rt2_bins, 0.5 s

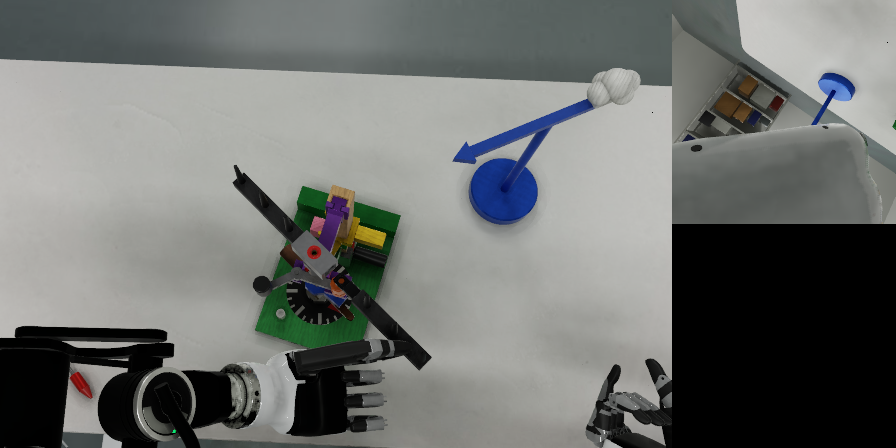R 285 -295 225, 88 -11 -46, -17 83 -53, 26, tips -42 130 183, -42 176 195, -48 131 147, -67 136 137, -87 143 129. L 283 -54 291, 44 -89 9, -1 -11 -99, 11, tips 18 116 195, 17 166 199, 28 130 154, 49 134 148, 71 139 144. Camera 195 9 956, 30 2 -96, 6 -100 0

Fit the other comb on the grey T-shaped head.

0 128 128 128 128 129 128 166 128 128 128 128 128 128 128 128 128 128 128 128 128 128 128 134 135 128 129 127 128 255 128 128 128 128 128 128 128 128 128 128 128 128 128 128 128
